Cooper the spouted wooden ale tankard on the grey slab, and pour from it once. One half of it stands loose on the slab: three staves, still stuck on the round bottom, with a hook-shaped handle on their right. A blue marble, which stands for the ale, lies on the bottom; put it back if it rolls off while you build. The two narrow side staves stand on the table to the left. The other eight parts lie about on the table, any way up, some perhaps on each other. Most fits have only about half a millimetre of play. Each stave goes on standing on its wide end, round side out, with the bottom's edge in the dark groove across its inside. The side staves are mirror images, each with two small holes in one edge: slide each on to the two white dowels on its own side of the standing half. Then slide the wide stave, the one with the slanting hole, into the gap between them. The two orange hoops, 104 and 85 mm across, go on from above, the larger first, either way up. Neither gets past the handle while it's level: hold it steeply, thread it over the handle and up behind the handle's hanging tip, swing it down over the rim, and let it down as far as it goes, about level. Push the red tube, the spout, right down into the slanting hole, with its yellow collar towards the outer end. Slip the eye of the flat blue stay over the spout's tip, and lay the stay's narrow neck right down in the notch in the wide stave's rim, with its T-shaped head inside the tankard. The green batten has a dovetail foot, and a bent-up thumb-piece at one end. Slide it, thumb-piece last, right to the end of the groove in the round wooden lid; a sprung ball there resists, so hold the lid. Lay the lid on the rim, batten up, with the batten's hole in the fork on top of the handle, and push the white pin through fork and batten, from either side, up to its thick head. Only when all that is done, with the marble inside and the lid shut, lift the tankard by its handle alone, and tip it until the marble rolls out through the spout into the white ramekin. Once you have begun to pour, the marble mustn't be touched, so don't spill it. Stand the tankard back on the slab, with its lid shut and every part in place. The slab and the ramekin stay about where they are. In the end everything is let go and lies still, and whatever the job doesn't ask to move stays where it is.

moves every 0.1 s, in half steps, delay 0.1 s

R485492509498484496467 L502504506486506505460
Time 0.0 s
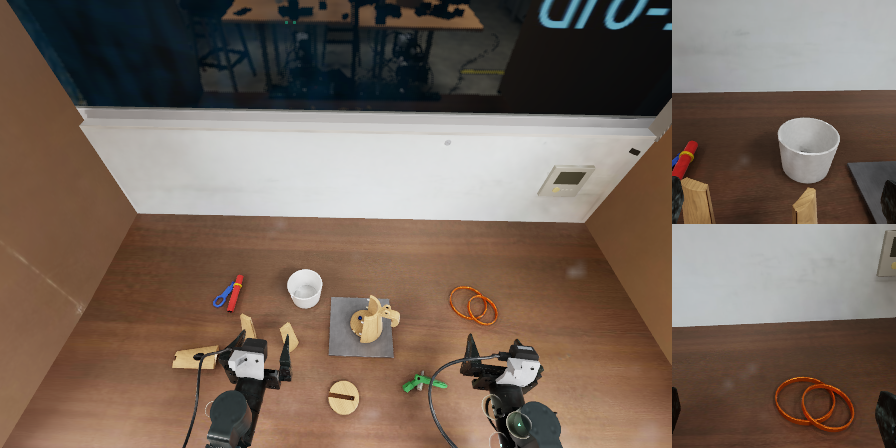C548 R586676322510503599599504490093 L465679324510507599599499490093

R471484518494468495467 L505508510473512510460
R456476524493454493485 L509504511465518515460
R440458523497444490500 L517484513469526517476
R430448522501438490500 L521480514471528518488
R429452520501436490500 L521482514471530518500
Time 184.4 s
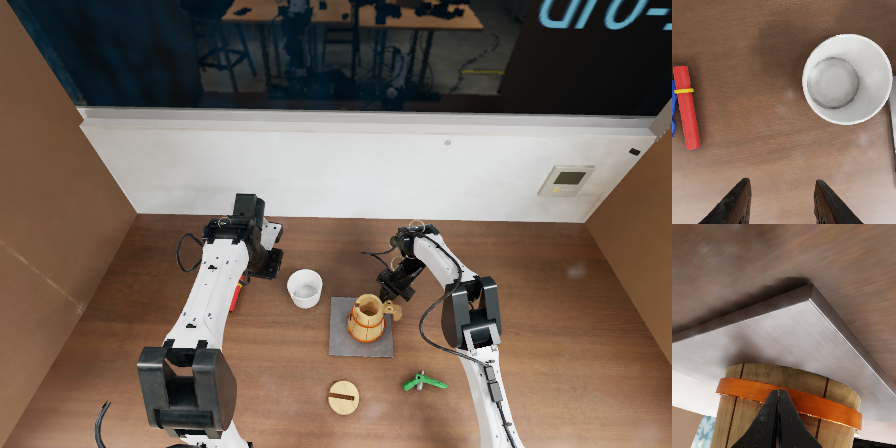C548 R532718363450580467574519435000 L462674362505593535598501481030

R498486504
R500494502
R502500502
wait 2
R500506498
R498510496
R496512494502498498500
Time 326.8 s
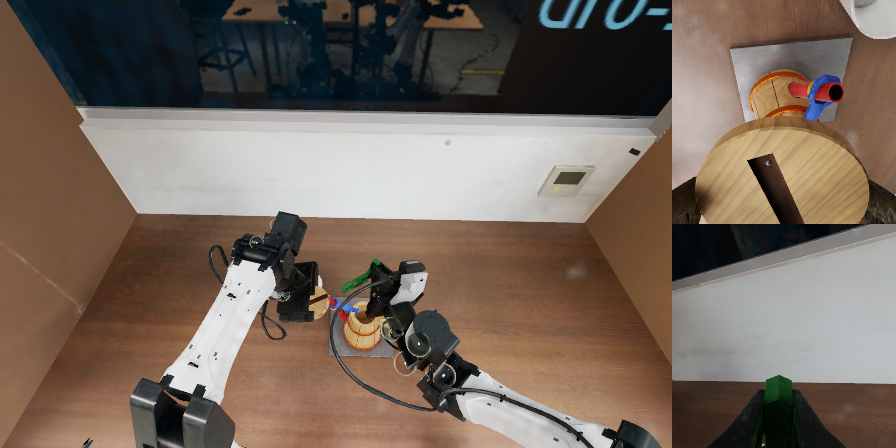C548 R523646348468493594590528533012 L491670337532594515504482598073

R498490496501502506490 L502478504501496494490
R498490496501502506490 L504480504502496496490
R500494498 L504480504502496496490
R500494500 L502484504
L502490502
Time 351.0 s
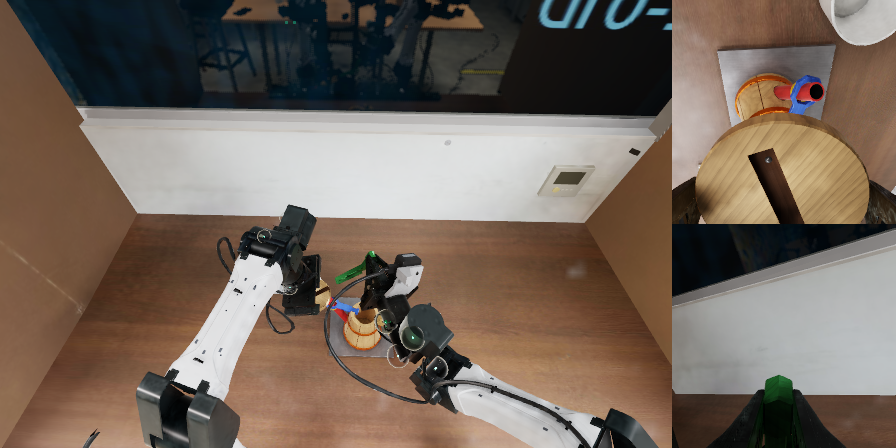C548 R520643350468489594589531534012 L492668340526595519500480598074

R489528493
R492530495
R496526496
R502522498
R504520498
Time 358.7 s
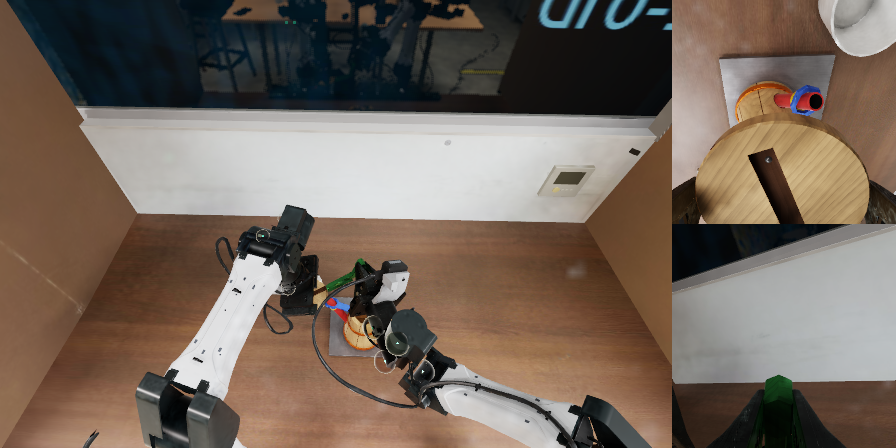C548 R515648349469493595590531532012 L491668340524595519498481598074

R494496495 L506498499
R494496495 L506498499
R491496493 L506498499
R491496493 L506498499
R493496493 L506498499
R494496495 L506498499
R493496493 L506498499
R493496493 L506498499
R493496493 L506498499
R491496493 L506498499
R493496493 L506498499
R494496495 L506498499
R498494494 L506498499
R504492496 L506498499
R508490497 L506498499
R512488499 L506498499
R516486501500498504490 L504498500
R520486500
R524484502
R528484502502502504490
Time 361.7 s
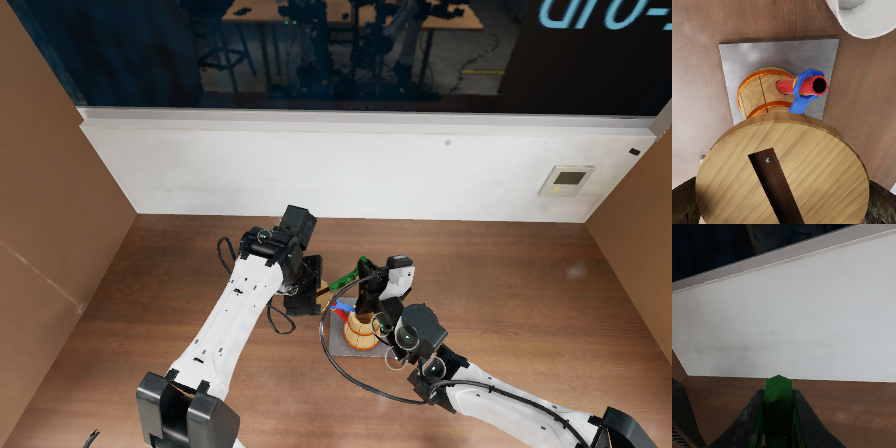C548 R516646349462494592588530538012 L493668339528594518500481598074

R516498503500514504490 L486502503501496506500
R514500501500514504490 L486502503501496506500
R514500501500512504490 L486502503501496506500
R514500503500512502490 L488502503
R514500505502510502490 L490502503
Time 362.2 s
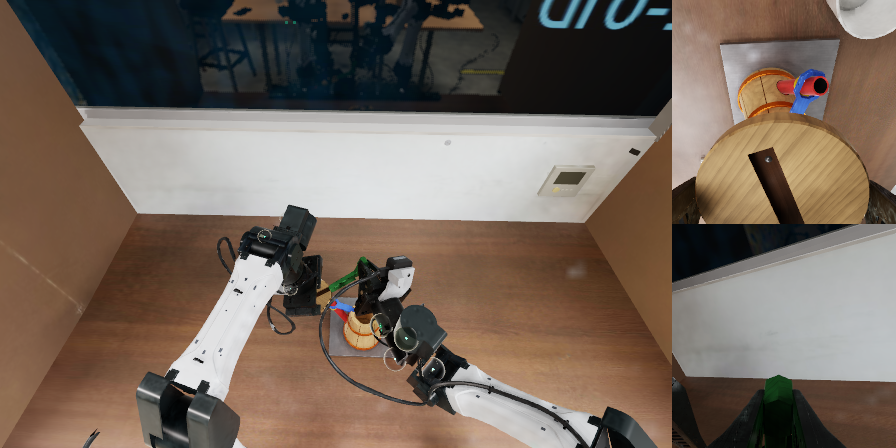C548 R516646348463494593588530537012 L493668339528594518500481598074

R514500505502510502490 L490502503
R514500505500510502490 L490502505
R514500505500510502490 L492502503
R514500505502510502490 L494502502
R514500505502510502490 L494502502
R514500505500508502490 L496502502
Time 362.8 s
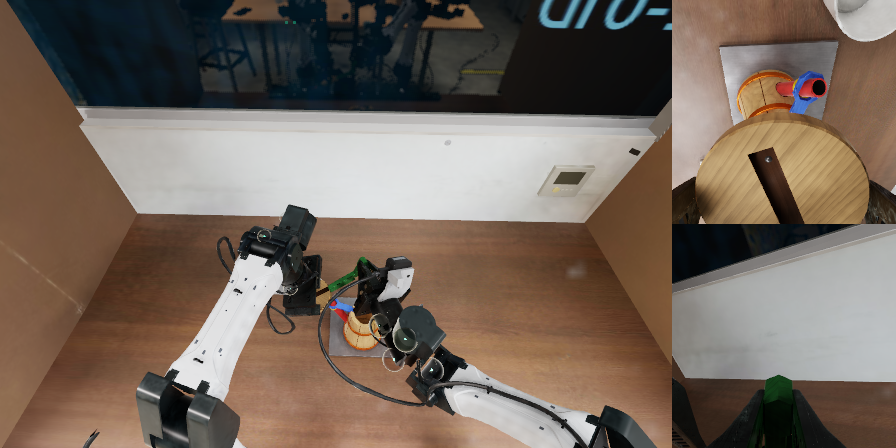C548 R516646348464494593588531536012 L493667339527595518500481598074

R514500505500508500490 L496502500
R512500503500506500490
R510500503
R512504505498506498490 L506502498
R510504503 L508500495498502494500
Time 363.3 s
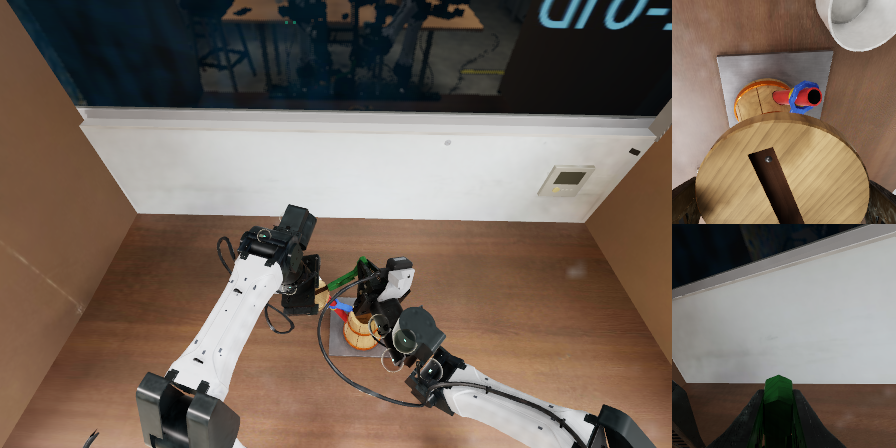C548 R516645348465492593588532536012 L492668340524595520500480598074

R510504503 L508500495498502494500
R508504503 L508500495498502494500
R506502501 L508502495
R504502500 L506502498
R502502500 L504502498
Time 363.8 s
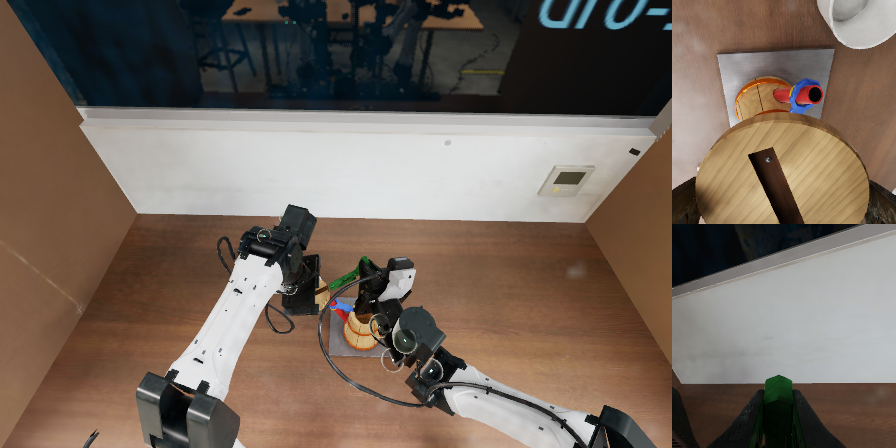C548 R517646349467493594589532534012 L492668340525595519500480598074

hold
hold
hold
hold
hold
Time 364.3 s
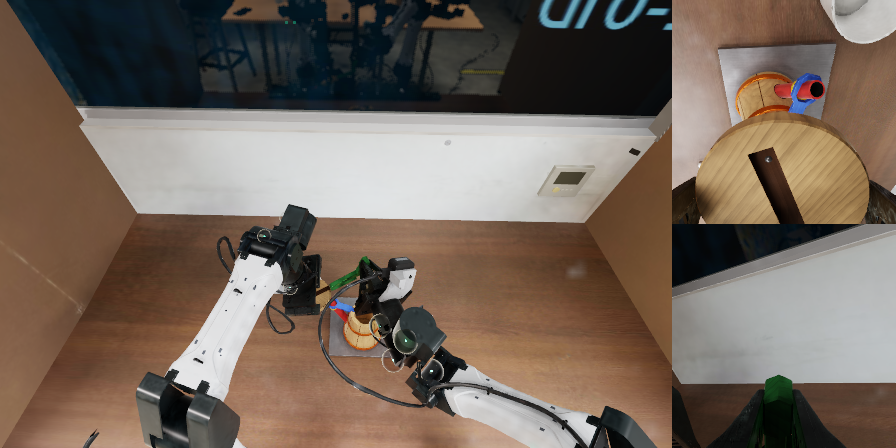C548 R517646348467493594589532534012 L493668340526595519500481598074

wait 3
R498502500
R498504502
R496506502
R496506502
R496506502
R496506502
R496506502
R496506502
R496508504
R498506502
hold
hold
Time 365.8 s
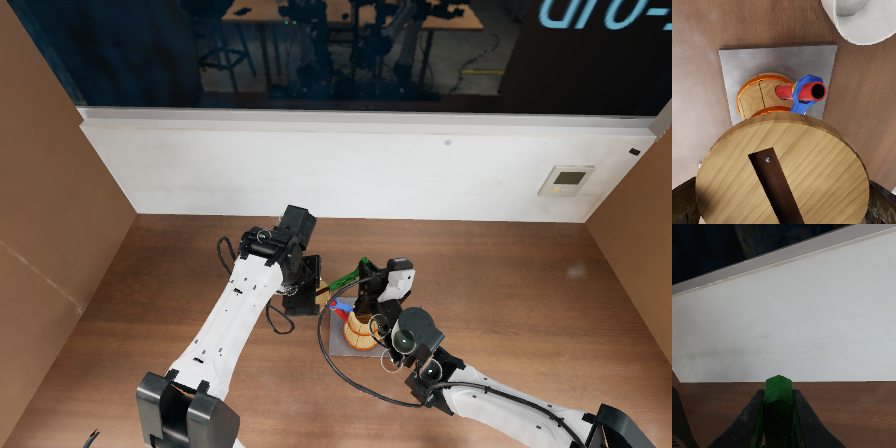C548 R517647349467493594589532534012 L492668340526595519500481598074

hold
R498500500
R496502498
R494502499
R494502499
R490502497
R490502495
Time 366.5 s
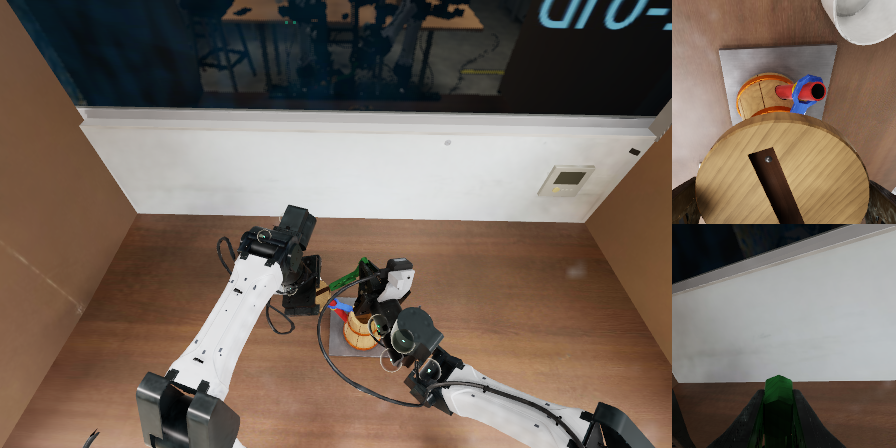C548 R517647349467494594589532533012 L493668340526595519500481598074

R490500495
R492500495
R492500495
R492500495
R492500497
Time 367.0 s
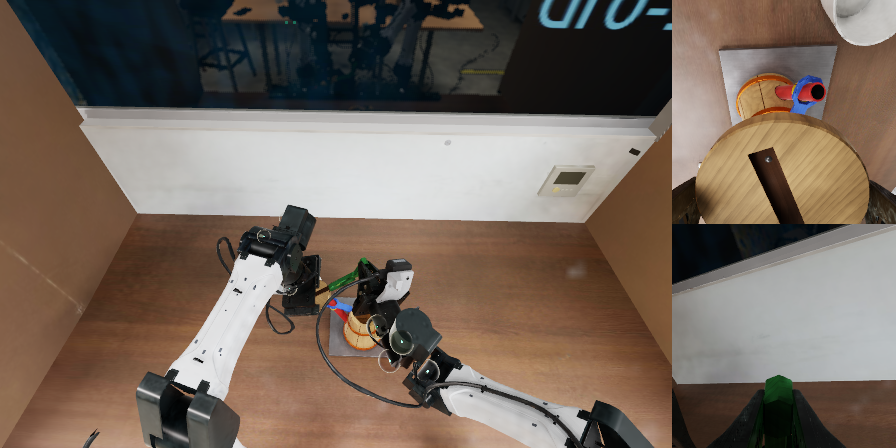C548 R516647349468493595589532532012 L492668340526595519500481598074

R492500497
R492498497
R492498497
R492498497
R494498497
R494498499
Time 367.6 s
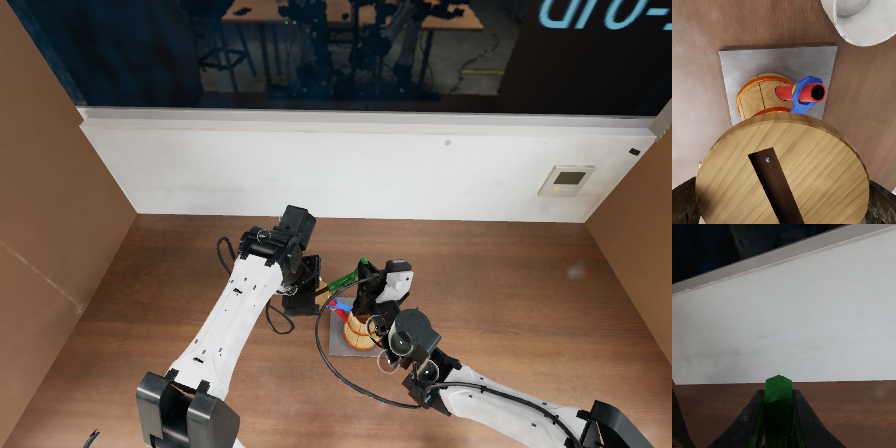C548 R516647349469493595589531532012 L492668340526595519500481598074

R494498499
R494498499
R494498499
R494498499
R494498499
R496498498
R496498498
R496498498
R496498498
R502494500
R506492501
R512488503
R516484505
R522482504502498500490
R527476506
R533474507
R537470507504504504490
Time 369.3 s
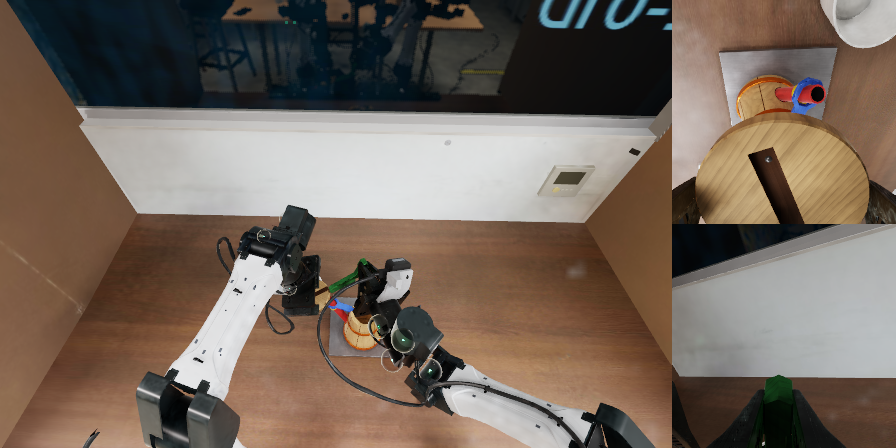C548 R516648349465495594589530535012 L492668340526595519500481598074

R535470505506506503490
R535470505506508503490
R531476505504510504490
R526478504504510504490
R522482504504510504490
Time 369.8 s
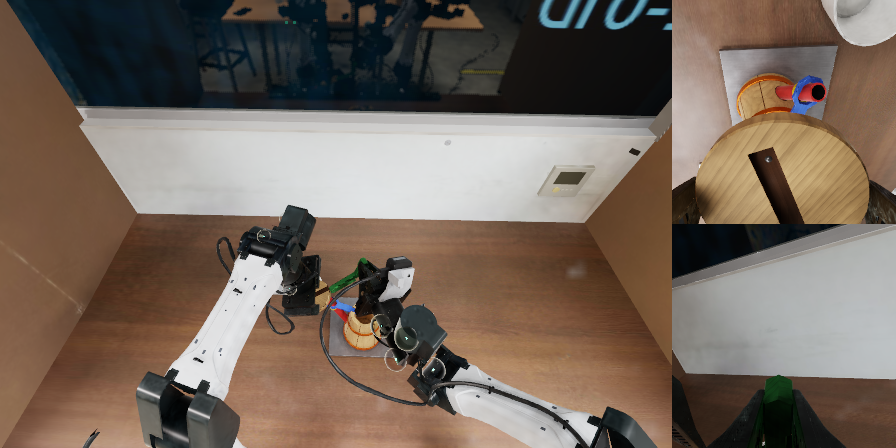C548 R516647349463495593588530537012 L492668340526595518500481598074

R522482504504512504490
R520484504504512504490
R516486503504512504490
R512488503504512504490
R510492505502512504490
R512492505502510504490
R514492505502510502490
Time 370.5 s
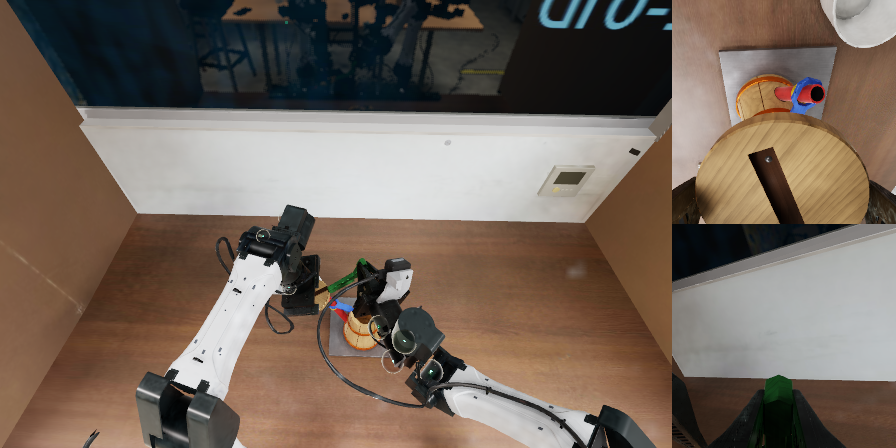C548 R516647348464494593588530536012 L492668340526595519499481598074

R514492505502508502490
R515492507502508502490
R515492507502508502490
R515492507502508502490
R514492505502508502490
R512492505502506502490
R512494505500506502490
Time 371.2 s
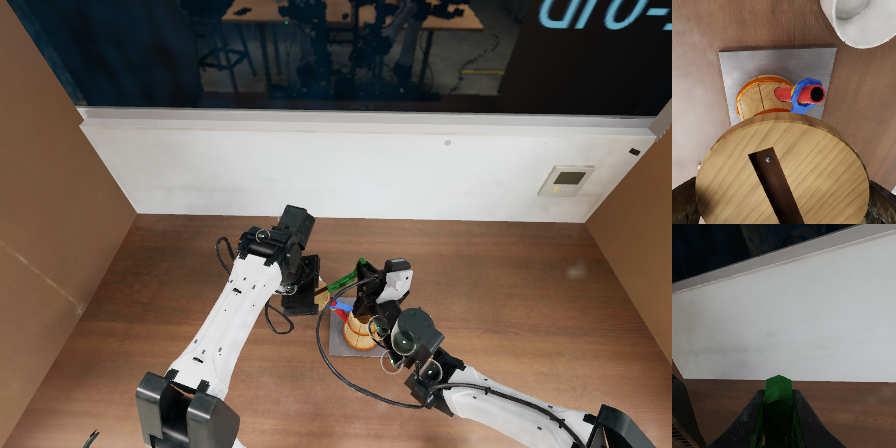C548 R516646348465493593588530536012 L492668340526595519499481598074

R510496505
R510496505
R508496503
R506496503
R504496502
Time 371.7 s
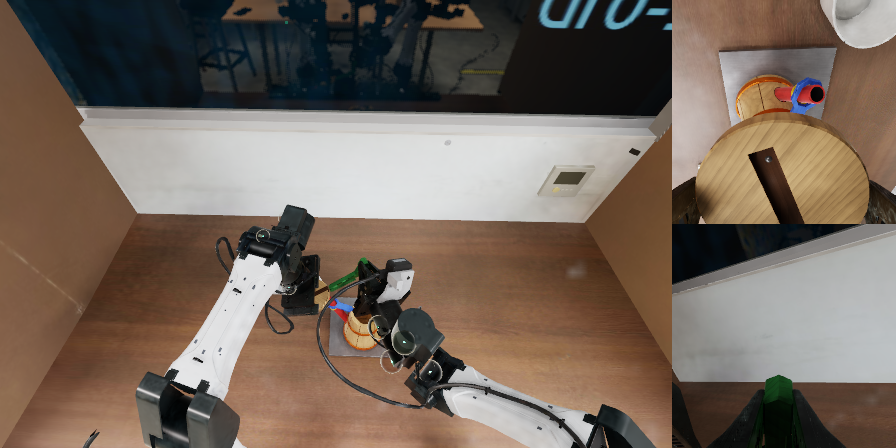C548 R516646348467493594589530534012 L492668340526595519499481598074

R502496500
R500496500
R500496500
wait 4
R498498498
R496500498
R496500498
R496502498
R494504499
R490506499
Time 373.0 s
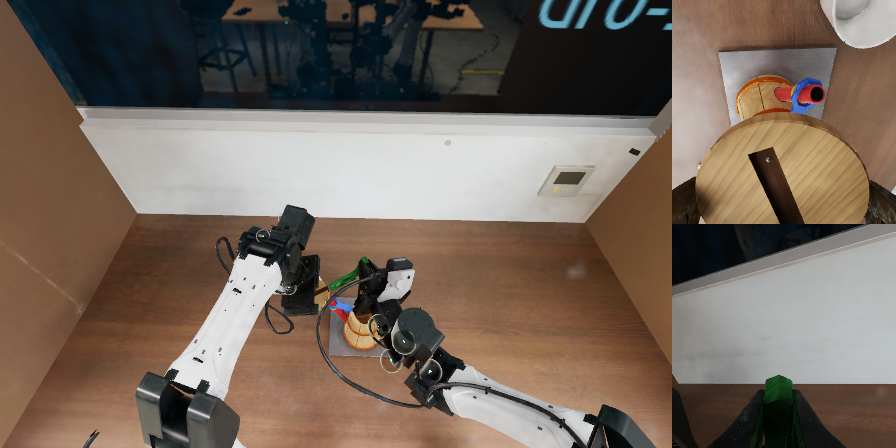C548 R517646348467493594589530533012 L492668340526595519499481598074

R488506497
R486508497
R486510497
R486512499
R486512499
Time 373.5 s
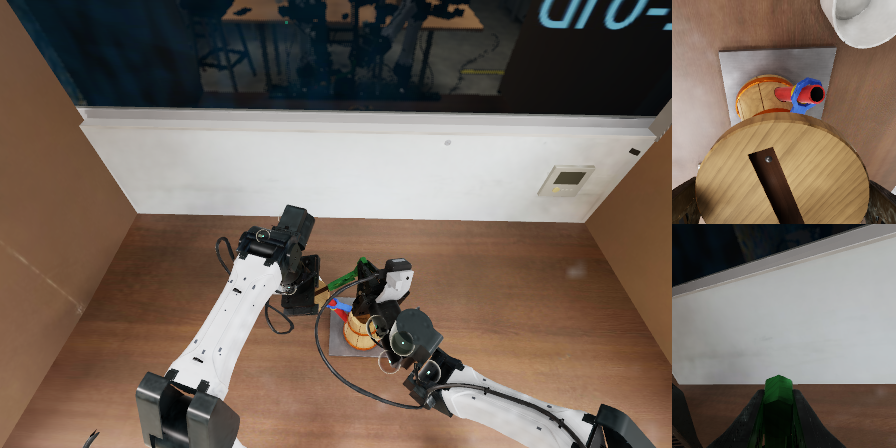C548 R516645348468493594589531533012 L492668340526595519499481598074

R486512499
R488510499
R488510499
R488508499
R488510499
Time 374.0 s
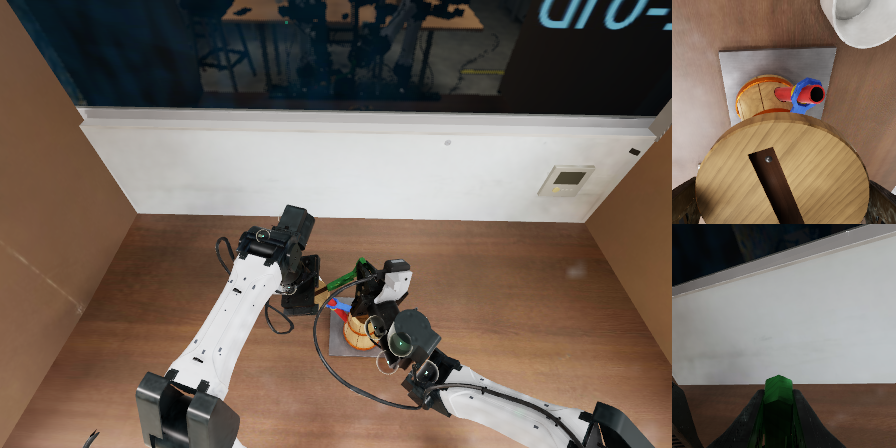C548 R515646348468493594589531533012 L492668340526595519499481598074

R490510499
R494510499
R496508498
R498508500
R498508500
R500508500
R500506500
R500506500
R500506500
R500506500
R500506500
R500506500
R500506500
R500506500
R500506500
R502500500
R504496502
R508492501
R512488503502500496490
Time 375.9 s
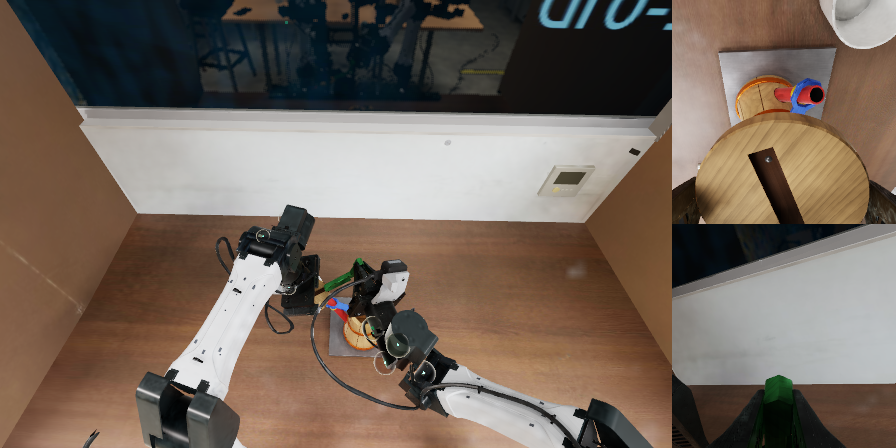C548 R514646348467492594589531533012 L492668340526595519499481598074

R518484502
R518482502
R522480504504500496490
R525482506503502494490
R525486506503502494490
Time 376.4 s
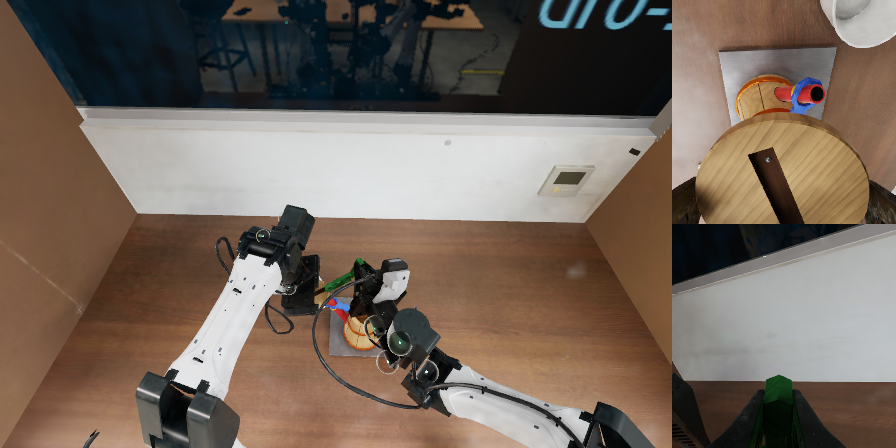C548 R514646348465493594589531535012 L492668340526595519499481598074

R523490506505504494490
R523490506506506496490
R522490504506506496490
R522492504504506496490
R522492504504506496490
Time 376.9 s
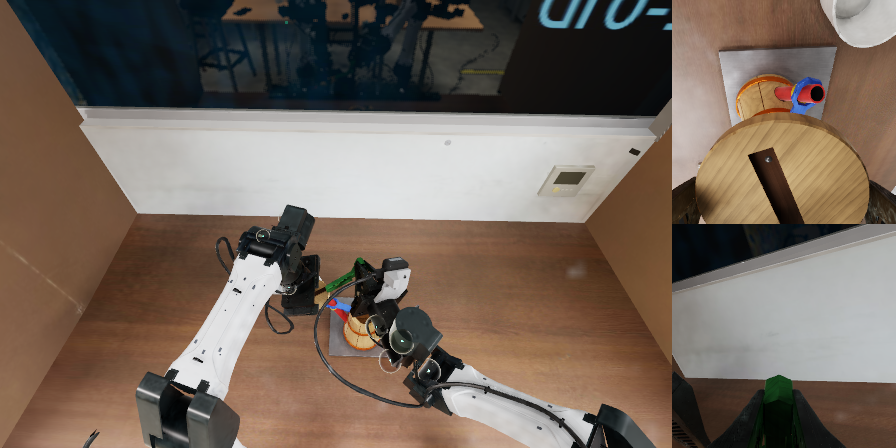C548 R514646348464494593588530536012 L492668340526595519499481598074

R523492506504506496490
R520492504504506496490
R512494499
R505488494
R504488496
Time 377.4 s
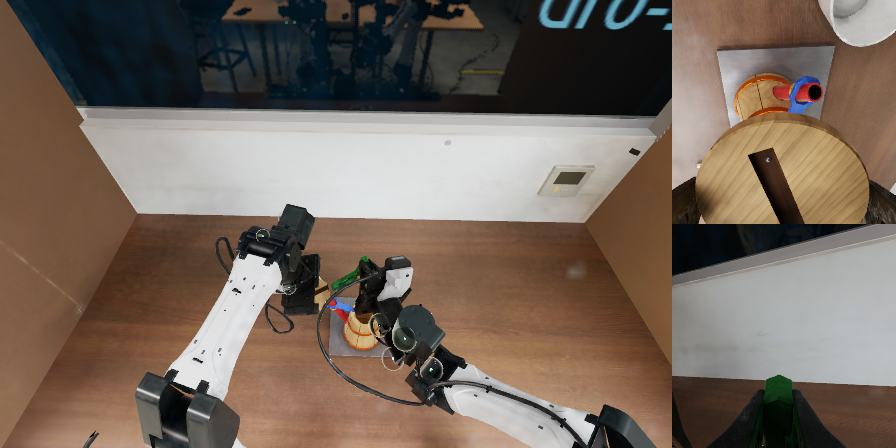C548 R517646349466494594591525534012 L492667340526595519499480598074

R502492496
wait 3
R498498500 L502502498
L504502500500500498500
R498496500 L506500499
R498496500500500504490 L508500499500502496500
R500496500 L508500499
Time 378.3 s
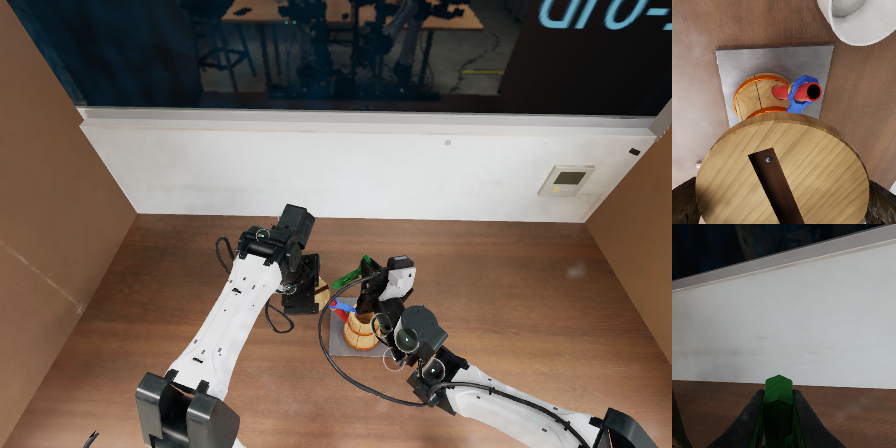C548 R518645349467493594590526534012 L492667340526594519499480598074

R500494500 L510498499499502494500
R500494500 L512498499499502494500
R500492500502500504490 L512498501499502494500
R500494500 L510498499499502494500
R500494500 L508500499
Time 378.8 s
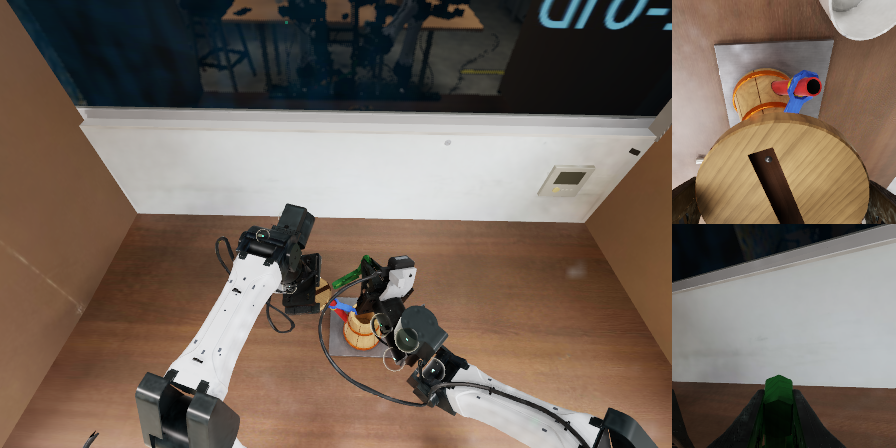C548 R518645349467492594590527534012 L493667340528594519499480598074

L508500499
L506500499
L506502498
L504502500
hold
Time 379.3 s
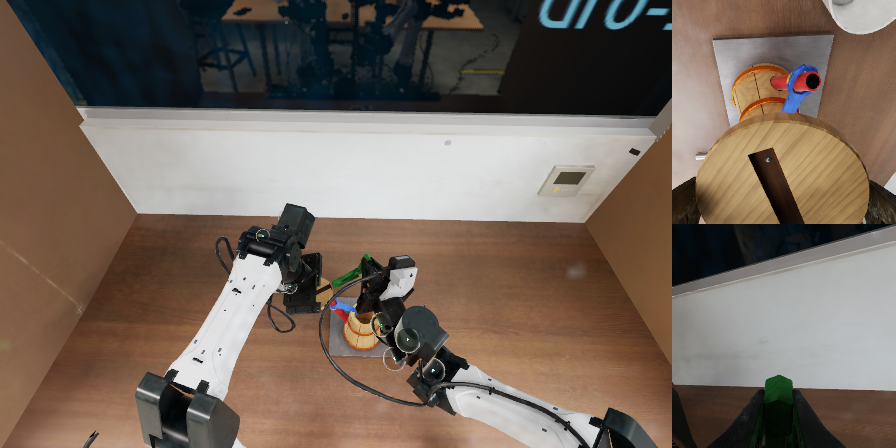C548 R518644349467492594590528534012 L494667340530593520499480598074

hold
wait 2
R498502500
R500502500 L500502498
R500504502 L502502498
R498506502500500498490
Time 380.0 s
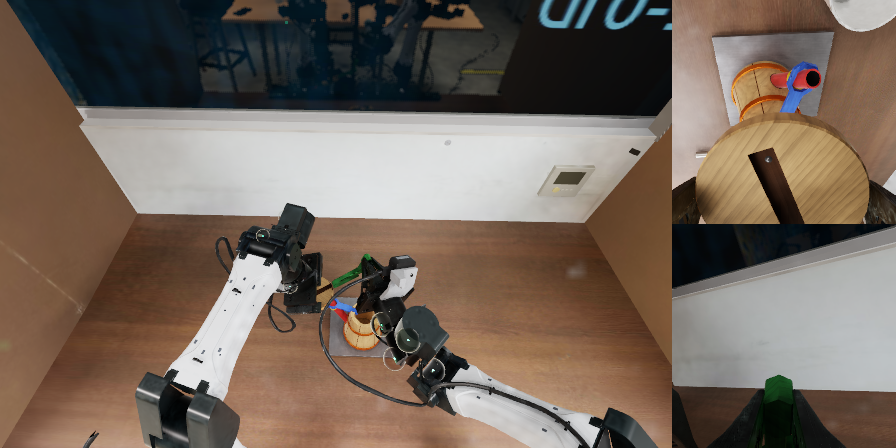C548 R518644349467491594590528534012 L494667340530593519500480598074

R498506500
R498508500
R498508502
R498508502
R498508502
R498508500
R498508500
R498508502
R498506502
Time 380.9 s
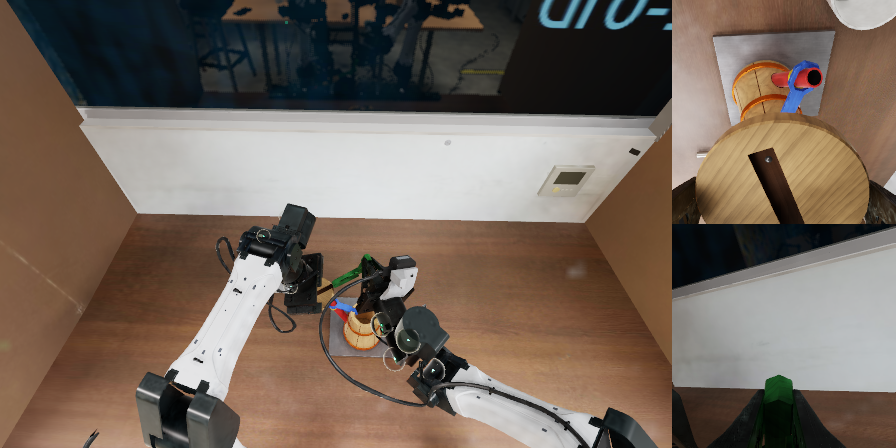C548 R518644349467491594590528534012 L494667340530593519500480598074

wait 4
L500500502
L500500504502500500500
L501498506
L501498506
L501498506
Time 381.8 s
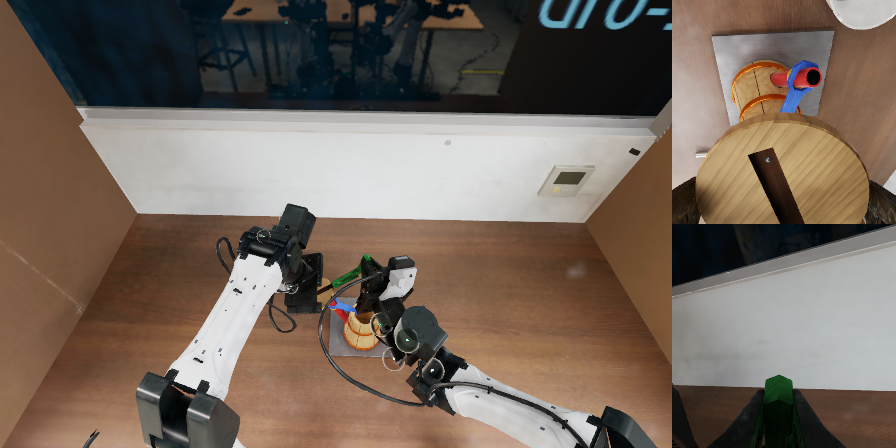C548 R518644349467491594590528534012 L494667340531593519500480598074

L501498506
L500498504
L500498504
L500498504
L500498504
L500498504
L500496504
L500496504
L500496504
L500494502
L500494502
L500494502
L502494504
L502494504
L502496502
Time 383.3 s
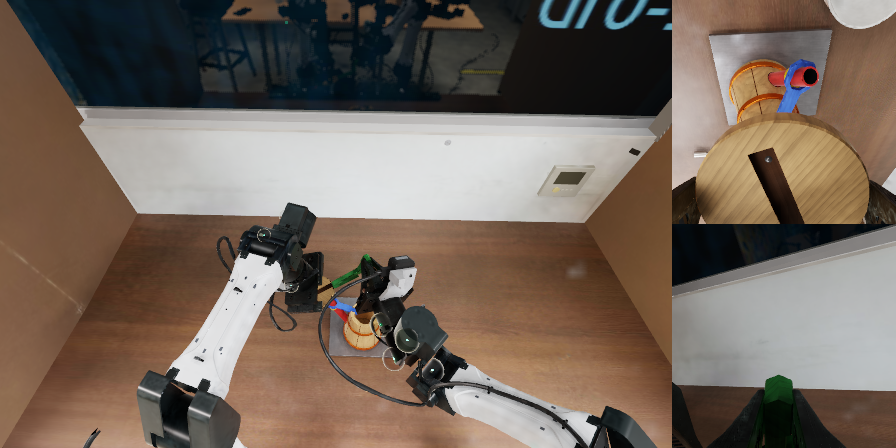C548 R518644349467491594590528534012 L495667341531593520500479598074

L502496500
L502494500
L504494500
L504492500
L504492500
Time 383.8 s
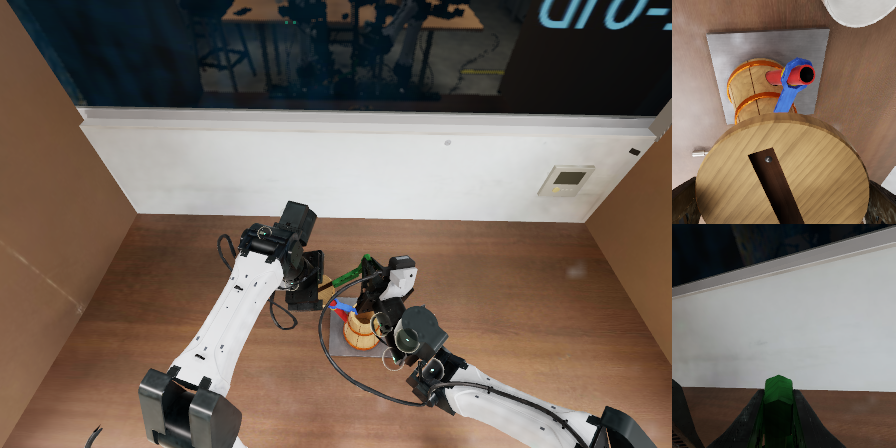C548 R518644349468491594590528533012 L495666342531593520500479598074

L506492499
L506490499
L508490499
L508490499
L510490501
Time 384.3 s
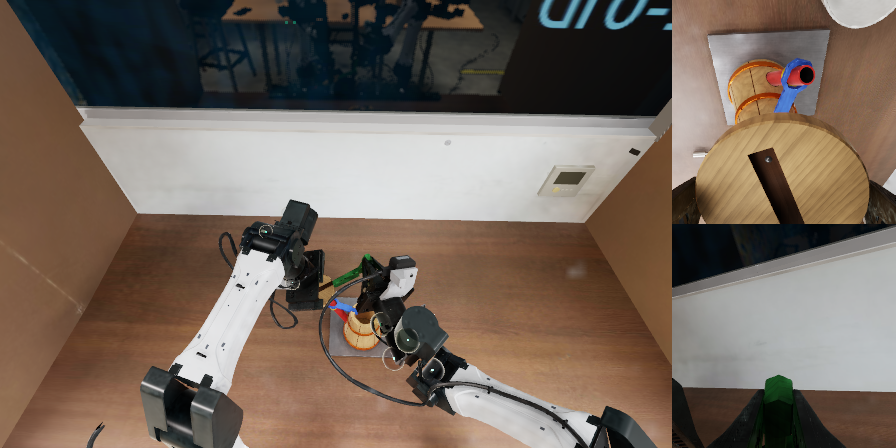C548 R518644349468491594590528533012 L495666342530594519500480598074

L510490499
L510490499
R496500498 L510490499
L510490499
L510490499
L510490499
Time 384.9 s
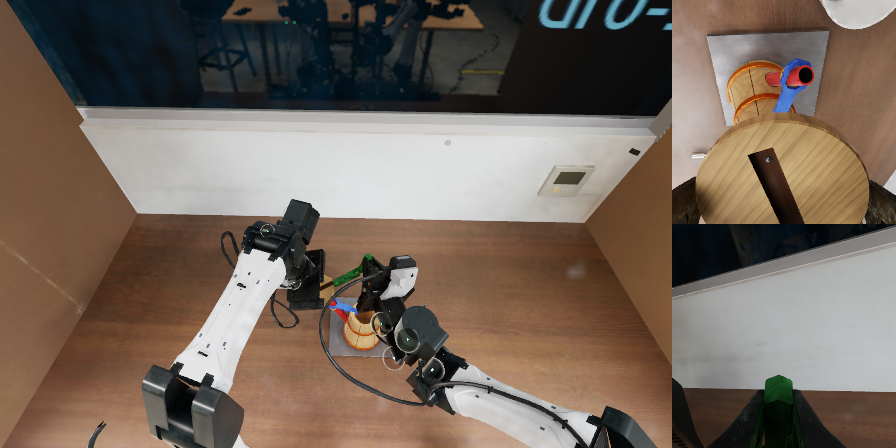C548 R518644349469491595590528532012 L495666342529594519500480598074

R498500498 L510490499
L510490499503502494500
R496500498 L508492499503502494500
R496500498 L508492497501502494500
R496500498 L508492497501502494500
R496500498 L508492497501502494500
R496500498 L508492497502502496500
R496500496 L508492497
R496500498 L506494498
R496500498 L506494498
R496500496 L506494498
R496500496 L506494498
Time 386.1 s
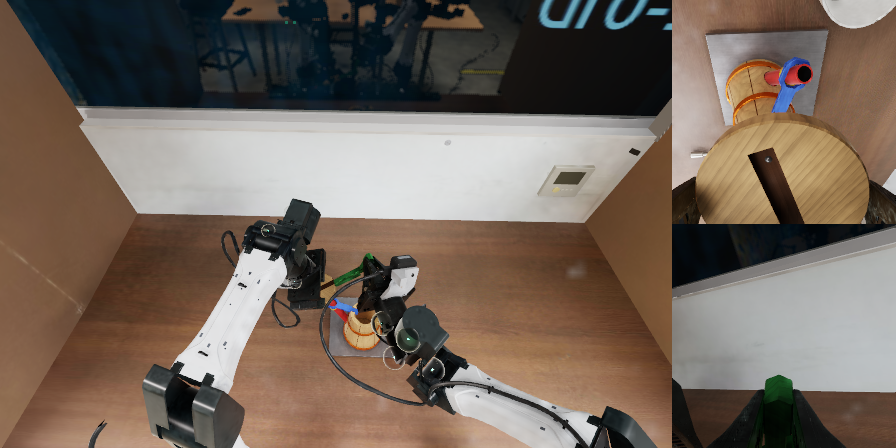C548 R519644349469491595591528532012 L496666342529594520499480598074

R496500496 L504494498
R496500498 L504494498
R496502498 L504494498
R496502498 L504496498
R496502498 L504496498
R496502498 L504496498
R496502498 L504496498
R496504498 L504498498
R496504498
R496504498
R496504498
R496504498 L502500498
R496504500 L502500496
R496504500 L499502494
R494506501 L499502492
R494506501 L501504492
R494508501 L501506492
R494510501 L503506492
R494510501 L505506492
